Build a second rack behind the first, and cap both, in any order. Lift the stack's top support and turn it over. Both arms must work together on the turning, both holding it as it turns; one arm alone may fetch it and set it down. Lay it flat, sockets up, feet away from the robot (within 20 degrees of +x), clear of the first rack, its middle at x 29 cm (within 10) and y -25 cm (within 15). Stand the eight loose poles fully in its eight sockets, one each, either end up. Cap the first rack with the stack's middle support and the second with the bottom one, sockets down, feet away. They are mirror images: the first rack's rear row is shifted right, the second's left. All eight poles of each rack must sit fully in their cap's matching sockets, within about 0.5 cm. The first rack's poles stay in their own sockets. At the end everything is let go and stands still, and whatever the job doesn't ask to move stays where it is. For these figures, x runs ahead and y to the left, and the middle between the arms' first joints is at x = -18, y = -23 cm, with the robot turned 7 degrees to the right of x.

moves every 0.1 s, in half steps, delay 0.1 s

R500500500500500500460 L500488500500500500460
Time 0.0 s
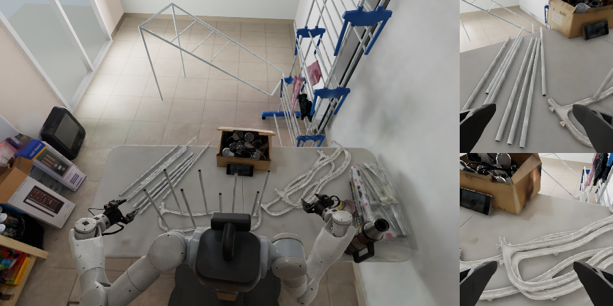C556 R606801384473559576594501534083e576790280 L380799372543557570585501447083e396746262

R500500500500500500460 L500476500500500500460
R500500500500500500468e519488480 L500470500500500500468
R500500500500500500487e522484474 L501480497500500500486
R500506496 L501480497500500500495
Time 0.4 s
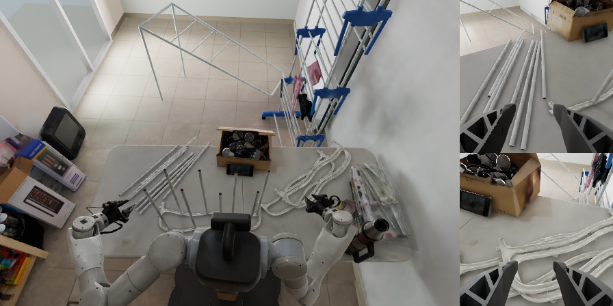C556 R606801384473559576594501533039e577789278 L380795372543557570585501447039e396745262

L501476497
L502470499e505510497
Re520484479 L502472499e506514499
Re523482475 L499470503
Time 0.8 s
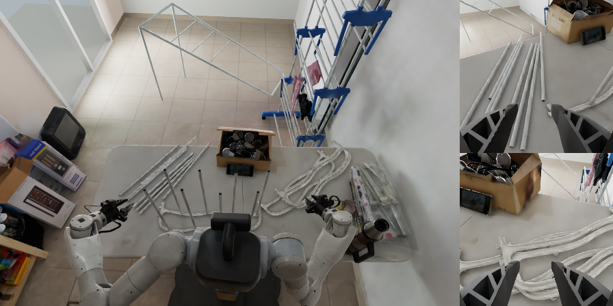C556 R606801384473559576594501533036e578788277 L380790372543558570585501447037e397745261

R500504496 L500472500
L500472500
L501476497
L502478499
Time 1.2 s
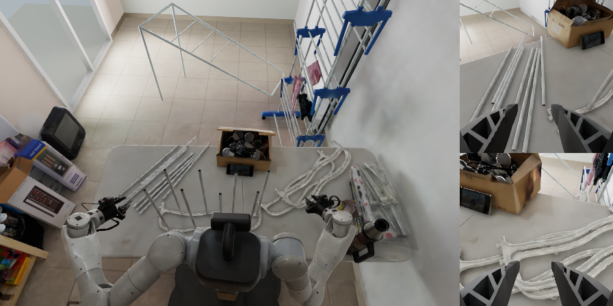C556 R606802384473559576594501534036e580787275 L380784372543557570585501447037e397745261

L502480499
Re512490489 L502480499e501508502
Re512490489 L500482500e502510503
L498482501
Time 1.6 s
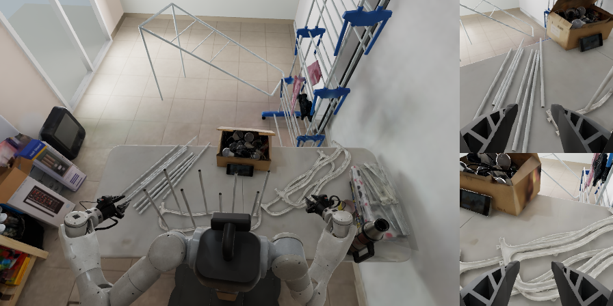C556 R606801384473559576594501533036e582786274 L380780372543557570585501447037e397745261

L500486500
L500488500
L502490499
L502490499
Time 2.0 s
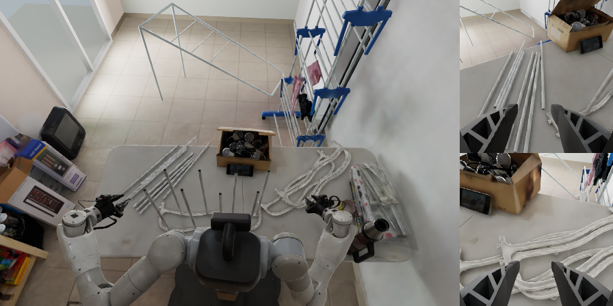C556 R606801384473559576594501534036e582785273 L380777372543557570585501447037e397746261

L502490499
L500490500
L503490501
L503492501
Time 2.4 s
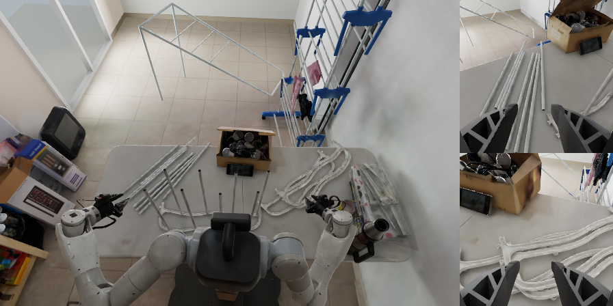C556 R606801384473559576594501533036e582785273 L380775372543557570585501447037e397745261

L502492499
Re508494493 L502490499
Re508494493 L501490502
L503490501
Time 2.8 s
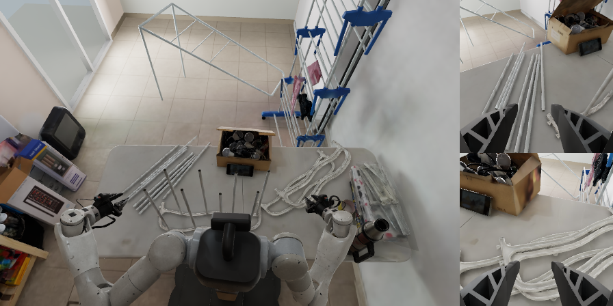C556 R606801384473559576594501533036e583785272 L380773372543557570585501447037e397745261

L502490499
L502492499
L500496500
hold
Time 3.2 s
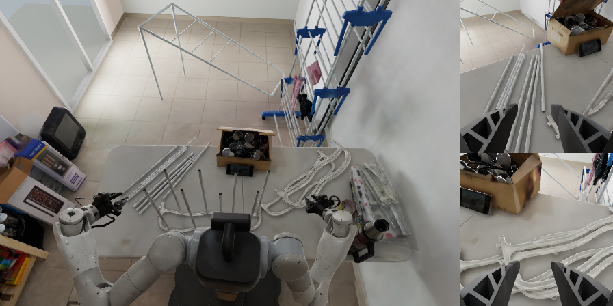C556 R606801384473559576594501534036e583784272 L380772372543557570585501447037e396745262

hold
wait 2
R497500506502498499500e502500503
R486500524503492498500e509500511
R473498545510486497500e518500524
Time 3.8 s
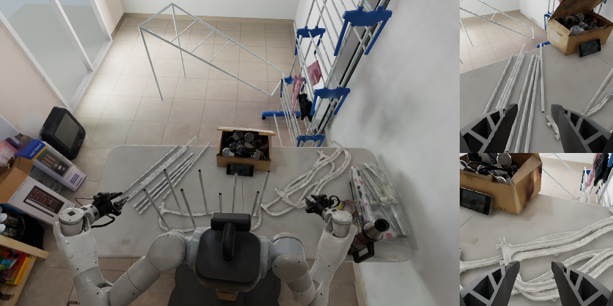C556 R605801385472559576594500535036e584784273 L380772372543557570585501447037e396745262

R460494567516480496500e524498534
R445494582518476495500e532496544
R434492591521472493500e538492554
R429490594523470492500e543486559
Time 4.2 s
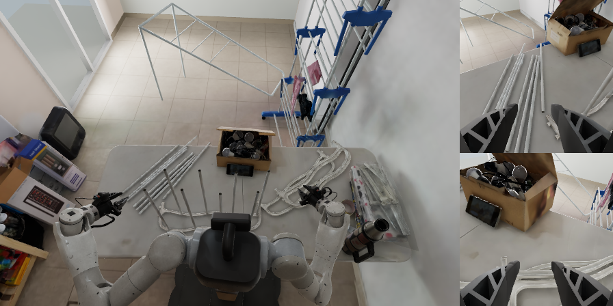C556 R596800400462551577587491548036e589783280 L380772372543557570585501447037e396744262

R428492592523470492500e545480562
R430494586523472492500e546474564
R437498580523476492500e546468561
R450502570521480493500e544460558
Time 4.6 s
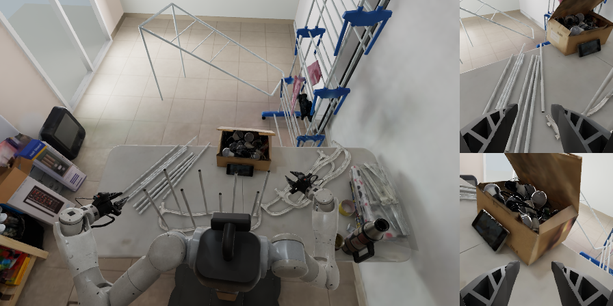C556 R581798418449540577575476562036e599778292 L380772372543557570585501447037e396744262

R469506559518484492500e544456553
R491510549518488492500e541452548
R514508540517494490500e537450541
R532510532515500489500e532450532
